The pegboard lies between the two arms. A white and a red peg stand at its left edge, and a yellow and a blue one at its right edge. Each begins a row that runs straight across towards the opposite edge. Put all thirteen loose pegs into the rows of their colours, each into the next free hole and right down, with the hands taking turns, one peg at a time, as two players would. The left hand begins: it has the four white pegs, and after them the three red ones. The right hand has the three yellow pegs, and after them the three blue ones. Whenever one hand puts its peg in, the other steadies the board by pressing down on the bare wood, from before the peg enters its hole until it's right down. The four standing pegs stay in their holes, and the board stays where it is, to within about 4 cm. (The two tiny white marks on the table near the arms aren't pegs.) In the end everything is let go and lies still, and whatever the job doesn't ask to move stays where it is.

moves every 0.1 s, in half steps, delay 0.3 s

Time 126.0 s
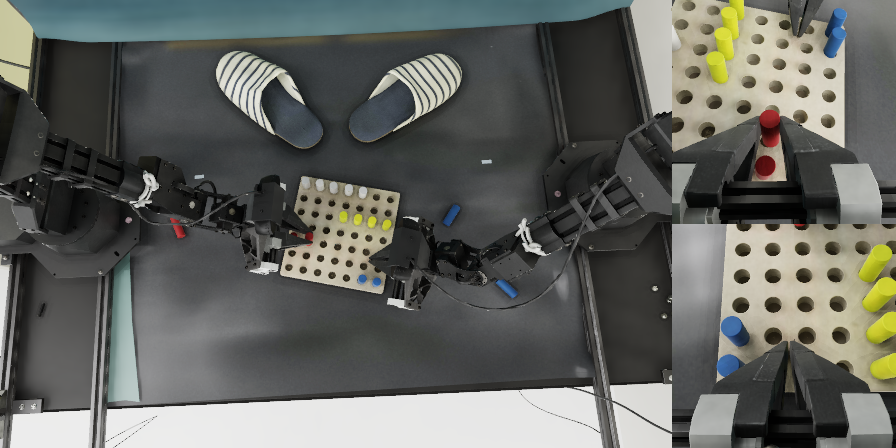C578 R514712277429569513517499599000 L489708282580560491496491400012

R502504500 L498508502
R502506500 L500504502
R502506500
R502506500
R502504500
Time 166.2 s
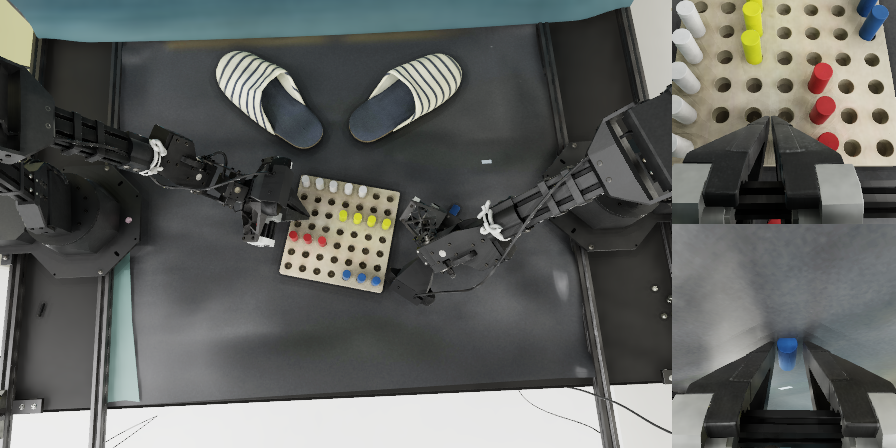C578 R551719295531584544416503554019 L487712293572568487482500402000

R502502502500500500480
R502502500500502500489
R500502500500502500489
R500502500500500500489
R500476500
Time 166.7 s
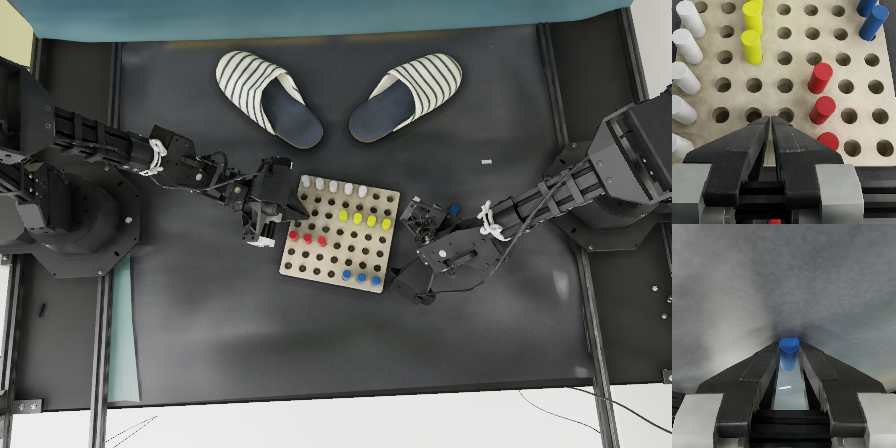C578 R552719296531584545416503554011 L487712293572568487482500402000

R502452500
R486416493483508513490
R469392484464516526490 L500502500
R434390472435532550490 L498504500
R408398462411544569490 L500506500502500500500
R402430462421544571490 L498506498
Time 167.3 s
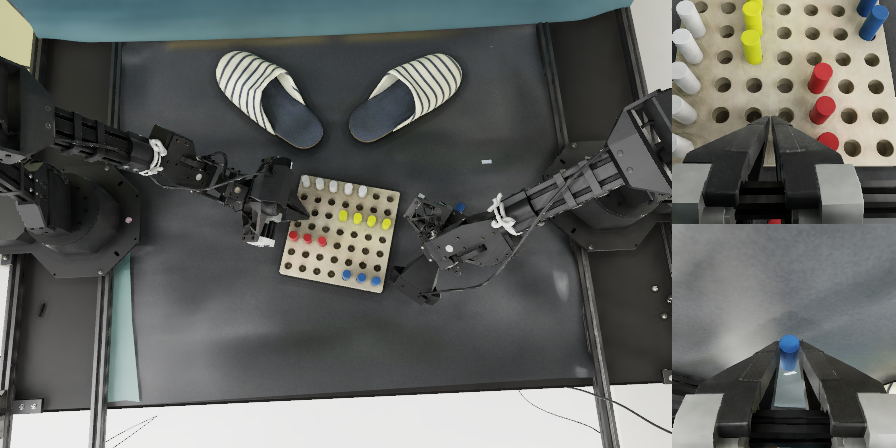C578 R552711294530587539417504555011 L487712293572568487482500402000

R412460466440540562490 L498506498
R424482463453534553490 L500504496
R424486465455534549490 L498506496
R400484462460546562490 L500506496
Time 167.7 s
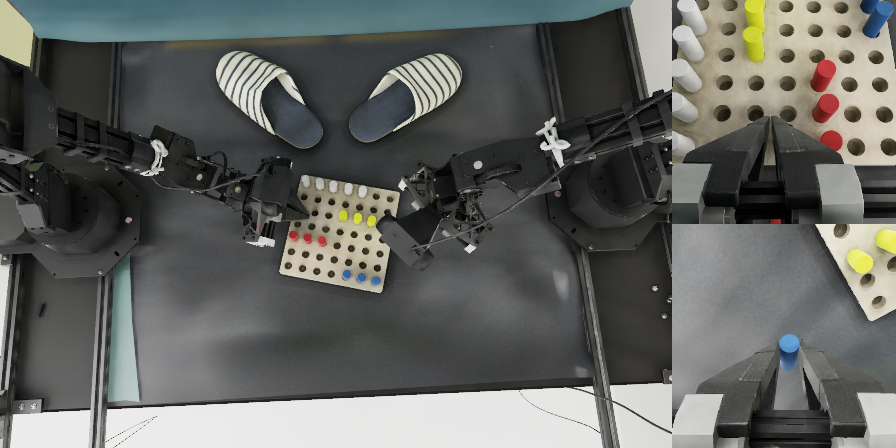C578 R538697289500600493430505571011 L487713293572568488482501402000

R375484456461558572490 L500508496
R363484449477564573490 L500508496
R373488448488562561490 L500506496
R414488461497544540490 L498506498
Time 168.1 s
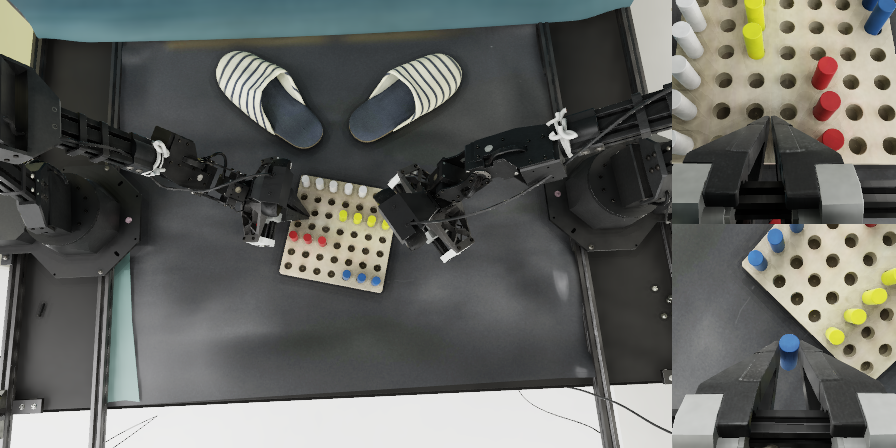C578 R524696282464589472446505584011 L486714293572568488482501402000

R420484467506544530490 L498508498
R406480470510556531490 L496510498
R418486471508554525490 L496508498
R442490468507540516490 L496510498
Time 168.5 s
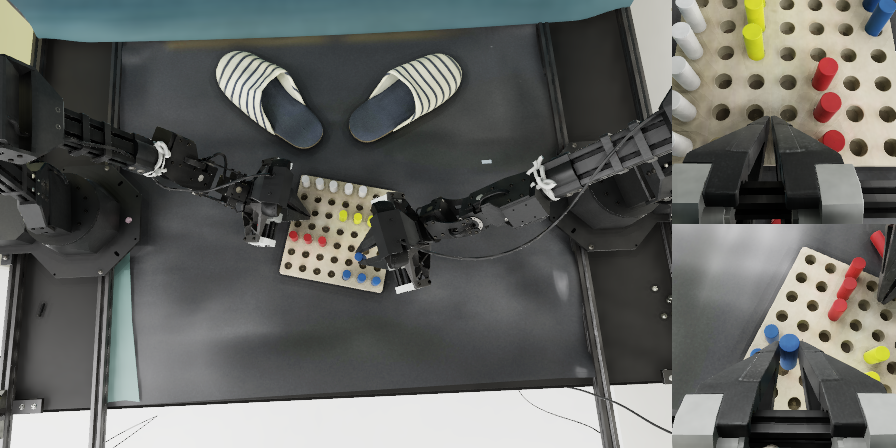C578 R506696275431571484474496597011 L487714293573567488482501402000

R467502484503522510490 L496510498
R482512493501510508490 L496510498
R494526494500502506490 L494508498
R499530490 L494508498
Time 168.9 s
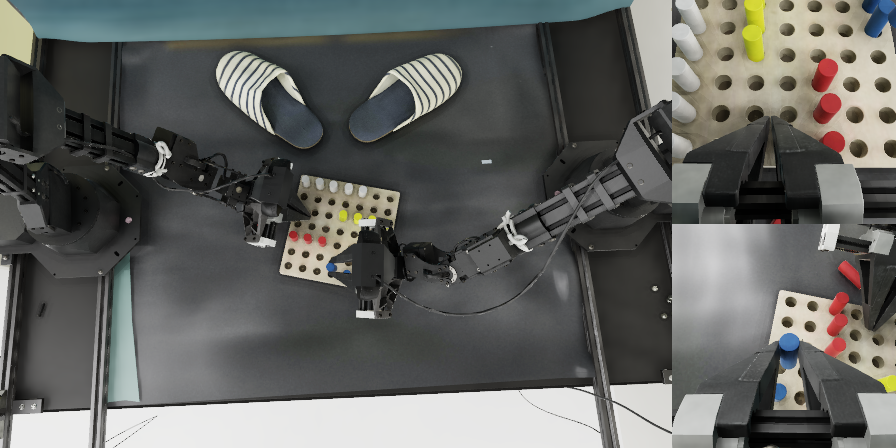C578 R496697272423563509502488599011 L487714293573567488482501402000

R501528488 L494508498
R501518490 L494508498
R499502492 L494510498
R496492494 L494508498
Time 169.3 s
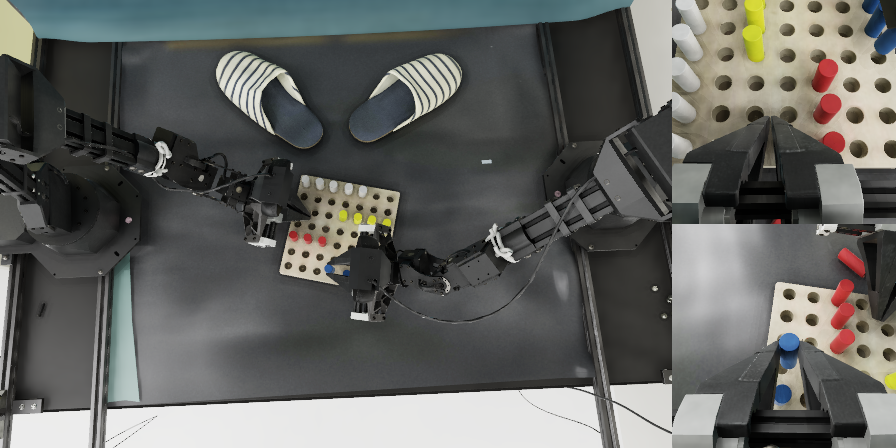C578 R496703272422562511506489599011 L487714293573567488482501402000

R494490494 L494510498
R495488492 L494508498
R494488494 L494508498
R494490494 L494510498
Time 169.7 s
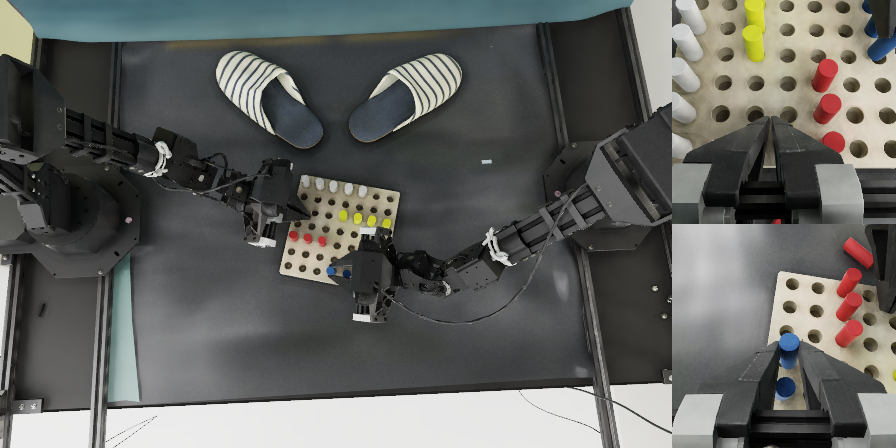C578 R496706271422562511505488599011 L487714293573567488482501402000

R496490496 L494510498
R496492498 L494510498
R496492496 L494510498
R496492498 L494510498
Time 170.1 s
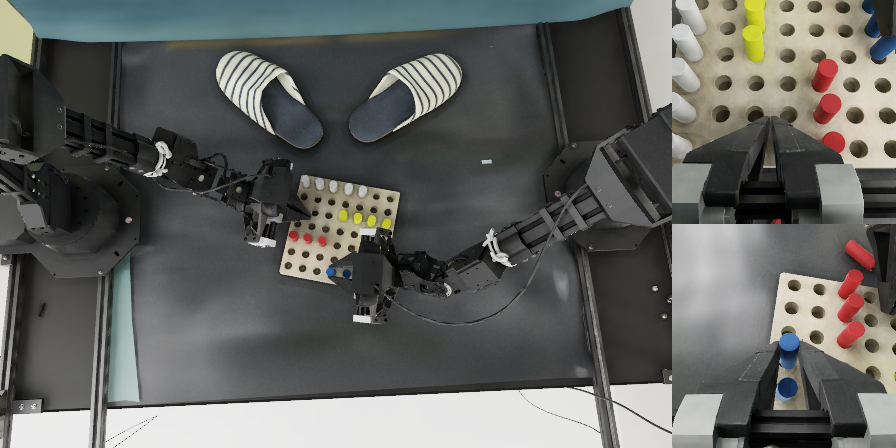C578 R496705271422562511504488599011 L487714293573567488482501402000

R496492498 L494510498
R496494498 L494510496
R498494500 L494510498
R498496500 L494510498
R498496500 L494510498
L494510498
R498496500 L494510496
L494510498
R502502500500500498490 L494510498
R502504500500500496490 L494510496
R504508500 L494510498
R504512502502500496490 L494510496
R504512502 L494510498
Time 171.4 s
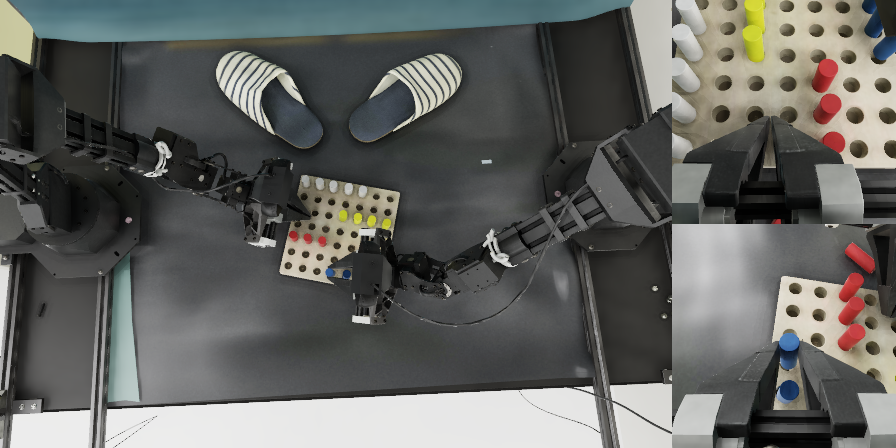C578 R496705271422561511505488599012 L487714293573567488482501402000

R502510502 L494510498
R502510500 L494510498
R502510500 L494510496
R504510502 L494510498
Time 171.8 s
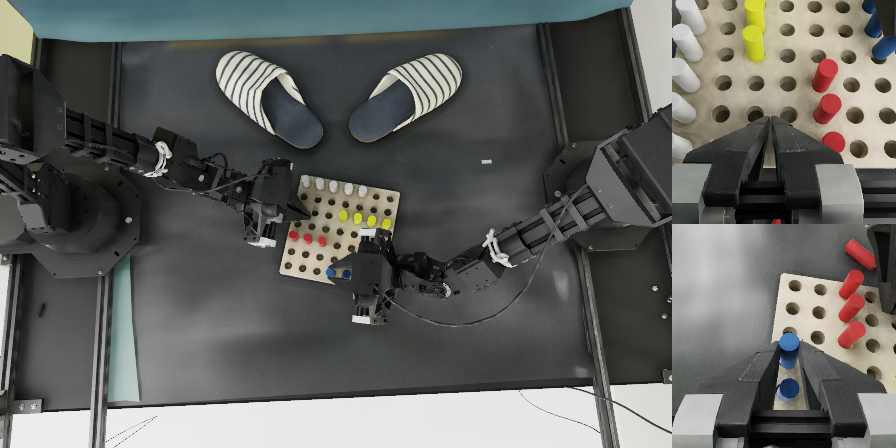C578 R496705271422562511505488599012 L487714293573567488482501402000

R504510502 L494510498
R504510502 L494508496
R502508500 L494510498
R502508500 L494510498
R502506500 L494510496
L494508498
L494508496
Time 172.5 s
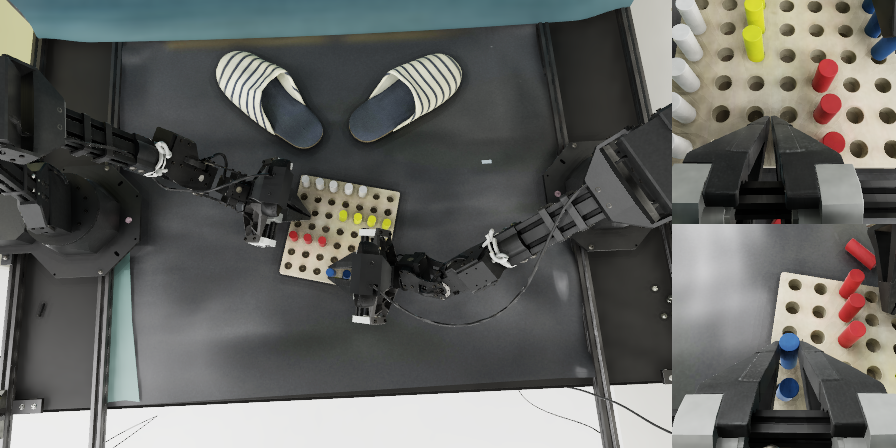C578 R496706271423562511505488599012 L487714293573567488482501402000

R500504496498498500490 L494510498
R499506490498496500490 L494510498
R497508492 L494510498
R498512496498498500490 L494508498
R500516502502500500490 L494510498
